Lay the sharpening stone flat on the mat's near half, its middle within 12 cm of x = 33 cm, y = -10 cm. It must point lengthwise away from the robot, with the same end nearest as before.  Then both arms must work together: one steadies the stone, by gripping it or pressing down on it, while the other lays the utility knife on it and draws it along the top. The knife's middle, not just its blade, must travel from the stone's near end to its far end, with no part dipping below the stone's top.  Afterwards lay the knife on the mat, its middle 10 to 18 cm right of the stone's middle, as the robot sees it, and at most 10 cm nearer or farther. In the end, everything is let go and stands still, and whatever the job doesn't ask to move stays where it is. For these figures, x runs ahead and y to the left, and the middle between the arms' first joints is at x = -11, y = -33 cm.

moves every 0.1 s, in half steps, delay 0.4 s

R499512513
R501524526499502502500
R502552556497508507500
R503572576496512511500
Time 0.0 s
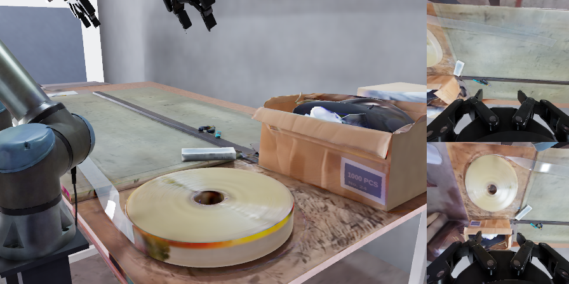C517 R495500466540587529440501580088 L395498597542586528440503580088

R501592597494516515500
R502596601494518517500
R502600606493520519500
R502600606492522521500
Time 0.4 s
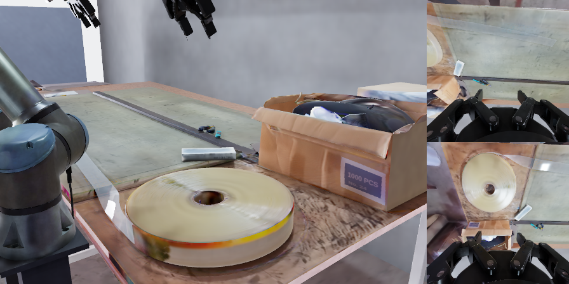C517 R495506472539588527442500582088 L395498597542586528440503580088

R502602606494524521500
R502598606493526523500
R502596606492526521500
R504596607491524522500
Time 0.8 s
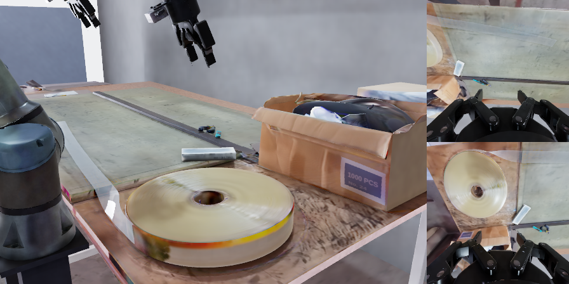C517 R496526493530594518454498589088 L395498597542586528440503580088

R504598607492524521500
R504598607492524521500
R500598605493522519500
R502598606493520519500
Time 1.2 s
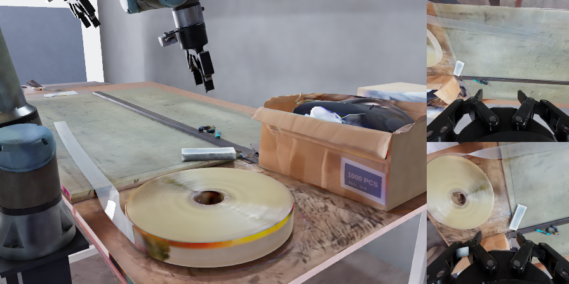C517 R496542510520598510468497595088 L395498597542586528440503580088

R501604592495516518500
R502610580494514515500
R502614552497510507500
R501614537499506504500
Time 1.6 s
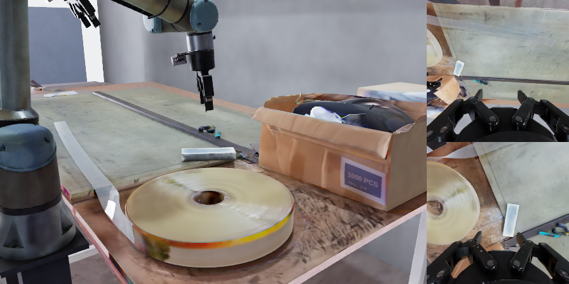C517 R497560530508600503482498598088 L395498597542586528440503580088

R499590515
R498566506
R500530500
R500512500
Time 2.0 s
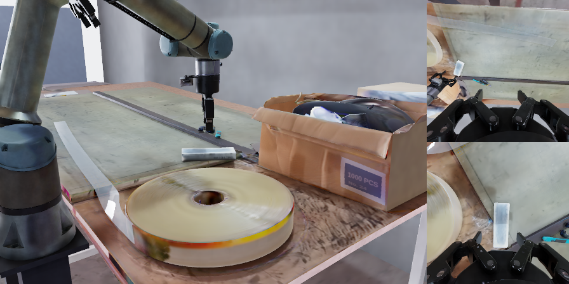C517 R497581543500600500491500600088 L395498597542586528440503580088

hold
hold
R499512502
R500524504
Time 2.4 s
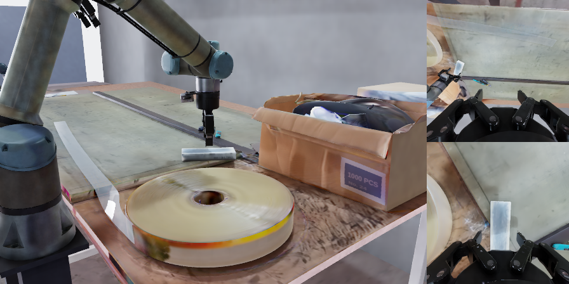C517 R497591544500600500491500600088 L395499597542586528440503580088

R500544506
R499554504
R497550501
R498540499
R497520501500500500460
R497508501500500500460
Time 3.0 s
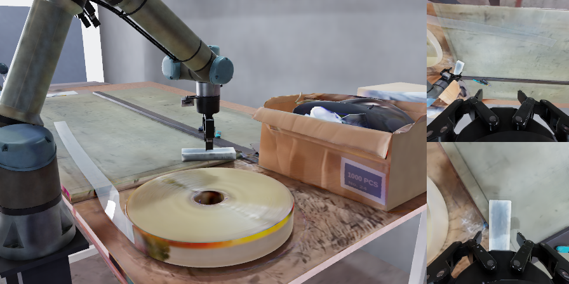C517 R497598545500600500491500600088 L395499597542586528440503580088

R499500502500500500460
R500500500500500500460
R500500500500500500460
R500500500500500500460
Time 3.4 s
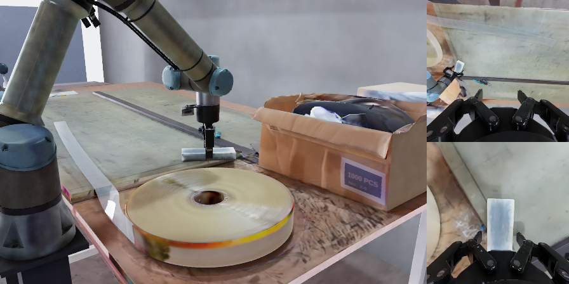C517 R497602545500600500491500600079 L395499597542586528440503580088

R500482500500500500460
R500466500
R502450501
R503448503
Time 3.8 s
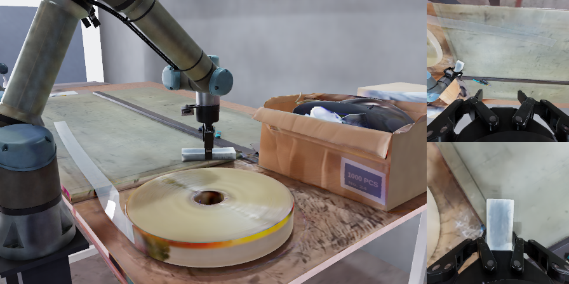C517 R497602545500600500491500600061 L395499597542586528440503580088

R503464503
R503482503
R502494501
R502496501
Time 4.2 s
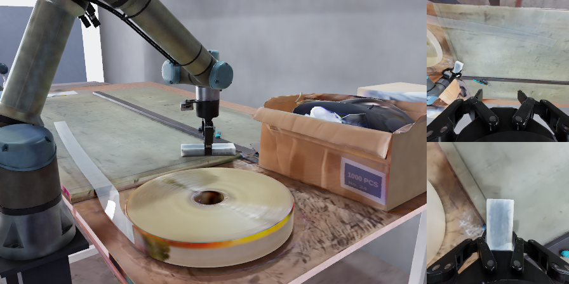C517 R496597545499600500491500600061 L395499597542586528440503580088

R502496501
hold
hold
hold
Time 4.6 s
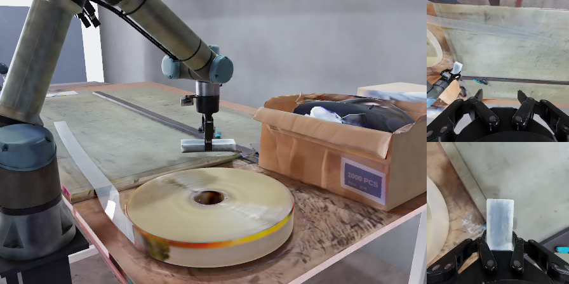C517 R496594545499600500491500600061 L395499597542586528440503580088

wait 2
R488498510500496500490
R474498522500494500490
R440498550500484500490
R416496568500476500490
R392498585500464500490
R389498588498458499490
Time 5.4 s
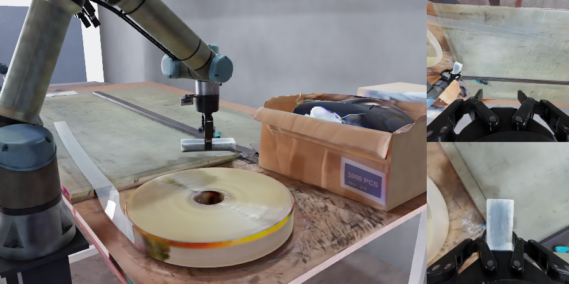C517 R495594546500600500490500600061 L395499597542586528440503580088

R388500592498454499490
R388500592497454501490
R386500591499458502490
R385498593499462502490
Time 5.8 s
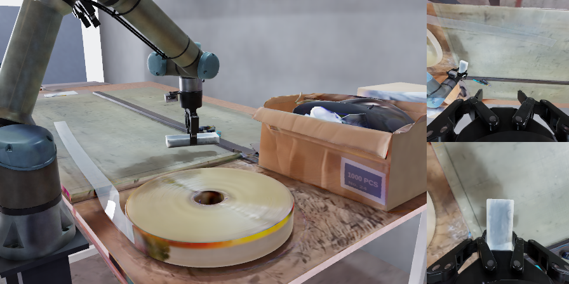C517 R480593558500600501474500596061 L395499597542586528440503580088

R396506582500476500490
R407514574500486500490
R439538547
R462554533
